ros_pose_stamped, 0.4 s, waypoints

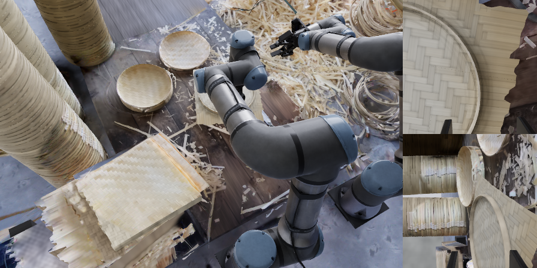R 700 -303 168, 17 95 -26, -5 -26 -96, 49. L 536 -7 178, 0 0 -100, -96 26 0, 60. Camera -120 488 1216, 47 -25 -85, -47 -88 0
right_pose: {position: {x: 0.6995, y: -0.3033, z: 0.1683}, orientation: {x: -0.791, y: 0.071, z: -0.050, w: 0.605}}
right_gripper: {position: 0.0490}
left_pose: {position: {x: 0.5358, y: -0.0068, z: 0.1780}, orientation: {x: 0.607, y: -0.795, z: -0.002, w: 0.001}}
left_gripper: {position: 0.0603}

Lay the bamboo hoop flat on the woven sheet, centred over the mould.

right_pose: {position: {x: 0.7002, y: -0.3033, z: 0.1681}, orientation: {x: -0.790, y: 0.071, z: -0.053, w: 0.607}}
right_gripper: {position: 0.0493}
left_pose: {position: {x: 0.5351, y: -0.0068, z: 0.1928}, orientation: {x: 0.607, y: -0.795, z: 0.001, w: -0.002}}
left_gripper: {position: 0.0601}
